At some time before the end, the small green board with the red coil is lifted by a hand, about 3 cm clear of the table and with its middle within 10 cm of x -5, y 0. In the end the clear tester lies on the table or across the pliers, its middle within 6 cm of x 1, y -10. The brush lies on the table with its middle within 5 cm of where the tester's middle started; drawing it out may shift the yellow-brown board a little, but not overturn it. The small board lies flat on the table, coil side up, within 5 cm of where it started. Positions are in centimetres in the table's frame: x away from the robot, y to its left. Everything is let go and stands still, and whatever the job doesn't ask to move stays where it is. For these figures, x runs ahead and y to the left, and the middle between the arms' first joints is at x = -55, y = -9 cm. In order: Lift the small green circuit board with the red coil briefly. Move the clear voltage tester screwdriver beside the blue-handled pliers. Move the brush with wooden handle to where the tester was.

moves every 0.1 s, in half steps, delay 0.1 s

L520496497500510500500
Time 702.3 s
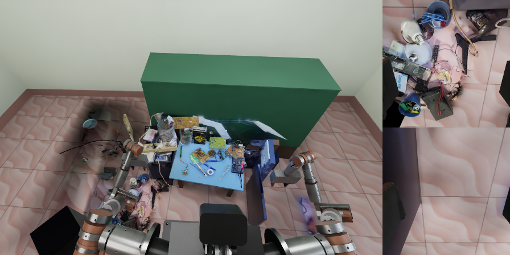C551 R633786363500600498600500495072e667760314 L408787393499600501600501493072e391763336

R494498500 L532490494500518500500
R494498500 L560486489500530500492
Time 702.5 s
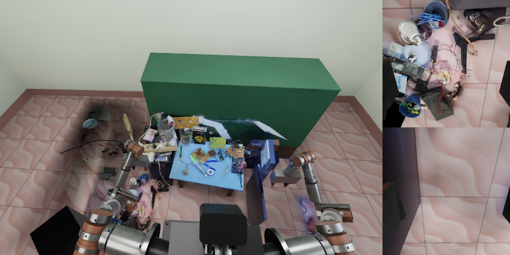C551 R633786363500600498600500495072e667759314 L411787393499600501599501489072e392763337

L579484486498540500492e511486523
L594490491498548498491e507480530
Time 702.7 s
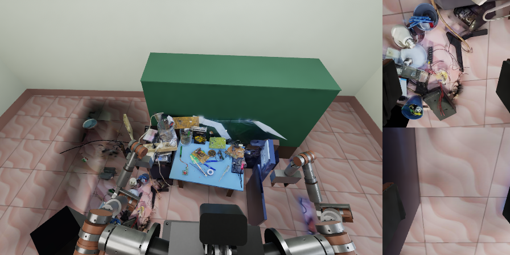C551 R633786363500600498600500495072e667759314 L419786391500600500597500476066e394762338

L596496495500554500493
L588502500500560502492
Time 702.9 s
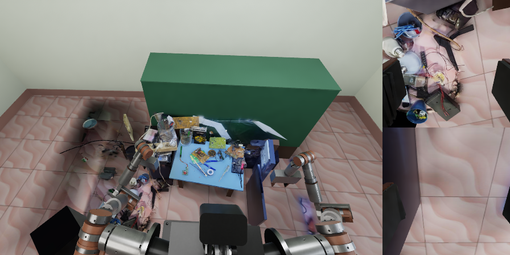C551 R633786363500600498600500495072e667759314 L430785391501600500591500459060e395760341

L578508502500564502494
L574512506500564502493e500466538
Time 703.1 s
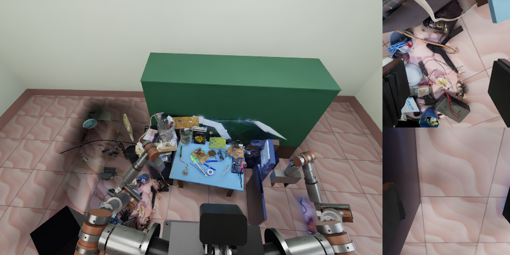C551 R633786363500600498600500495072e667759314 L439785391501600500579500438055e398758344

L576516508500562502495e504462540
L571518511500562502494
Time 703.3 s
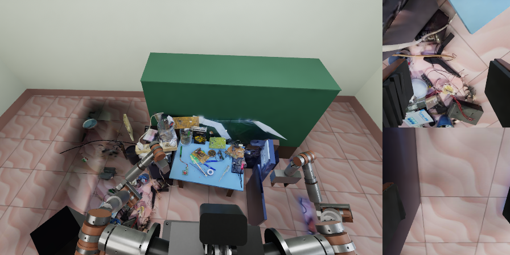C551 R633786363500600498600500495072e667760314 L449787391501600500561499421050e399755348

L571520511500564502495
L571524511500558502494
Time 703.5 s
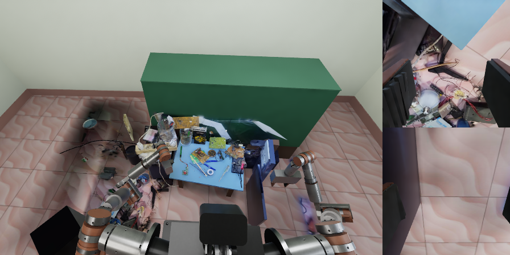C551 R633786363500600498600500495072e667760314 L457790392501600500541500409046e401752351

L573530513500554502500
L569538513500544502500
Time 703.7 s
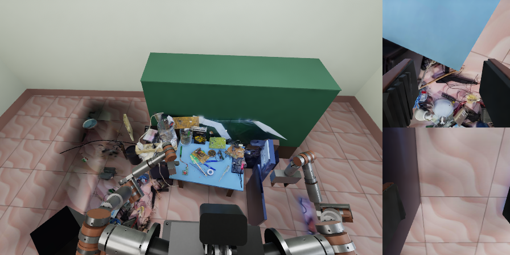C551 R633786363500600498600500495072e667760314 L466793393501600500520500402042e406750354

L563544513500534502500
L543536510500526502500
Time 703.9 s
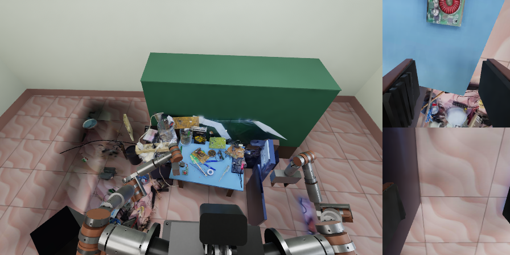C551 R633786363500600498600500495072e667760314 L474797394501600500505500400042e410748355

L526526509500518502500
L508512508500508502500
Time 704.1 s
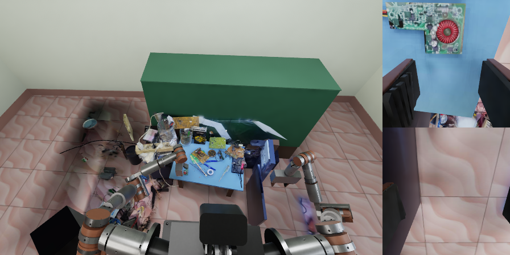C551 R633786363500600498600500495072e667760314 L479801395501600500496500400041e414747356

L496502504
L494498502
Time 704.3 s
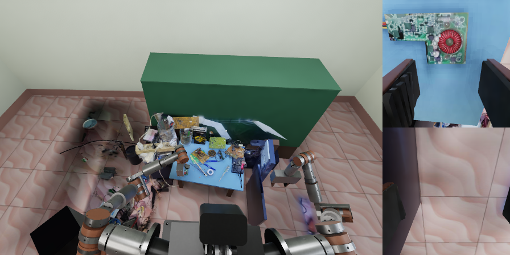C551 R633786363500600498600500495072e667760314 L480802395501600500494500400041e415747356

L492500502
L492500502
L496498502
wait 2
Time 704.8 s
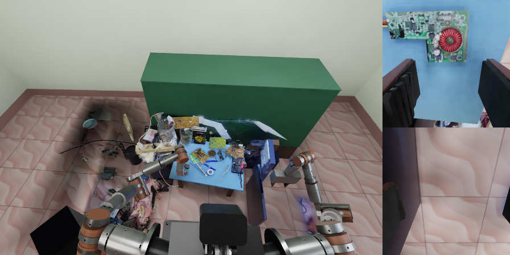C551 R633786363500600498600500495072e667760314 L480802395500600500493500400041e415747356

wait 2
L502516500
L502532500500502498500
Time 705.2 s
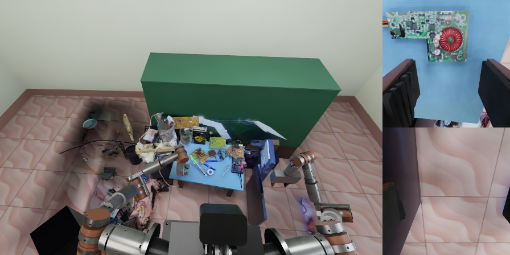C551 R633786363500600498600500495072e667760314 L480802395500600500494500400041e415747356

L500526498
L500516498
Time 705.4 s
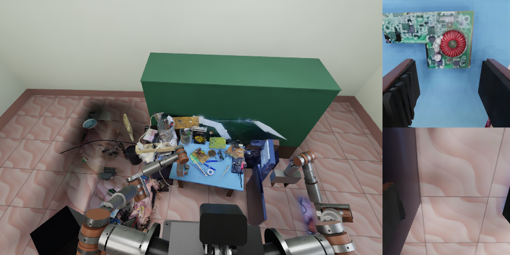C551 R633786363500600498600500495072e667760314 L480805395501600500493500400041e415748355

L500510500
L500508500
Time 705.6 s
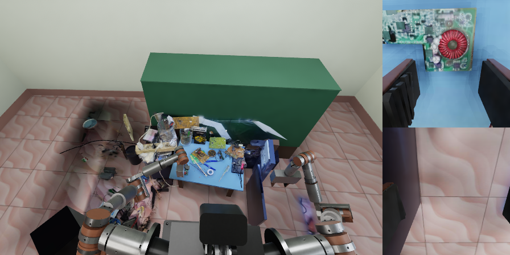C551 R633786363500600498600500495072e667760314 L480806395501600500493500400041e415749355

hold
hold
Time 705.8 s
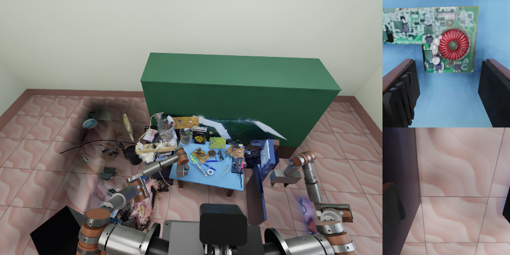C551 R633786363500600498600500495072e667760314 L479807395501600500493500400041e415749355

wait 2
L500502500
L500504500
L500504500
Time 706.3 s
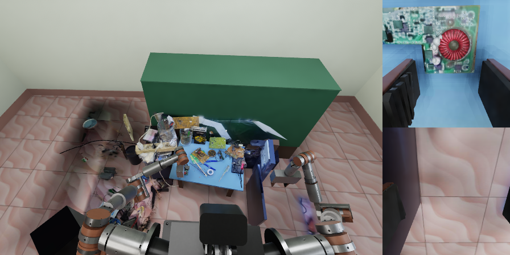C551 R633786363500600498600500495072e667760314 L479807396501600500493500400041e415749355

L500504500
L500506500
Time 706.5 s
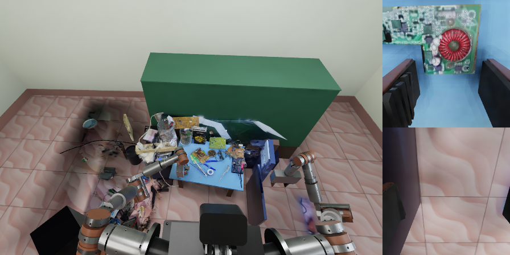C551 R633786363500600498600500495072e667760314 L479808396501600500493500400041e415749355

L500506500
L500500500
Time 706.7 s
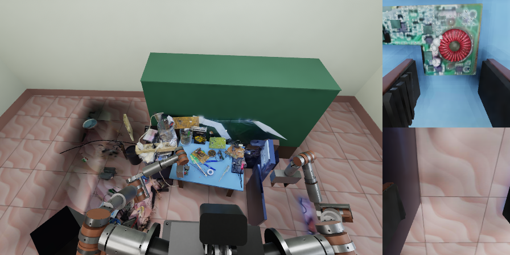C551 R633786363500600498600500495072e667760314 L479808396501600500493500400041e415749355

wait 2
L500498498
L500496498
hold
L500498500500500500495
L500498500500500500495
L500500500500500500491
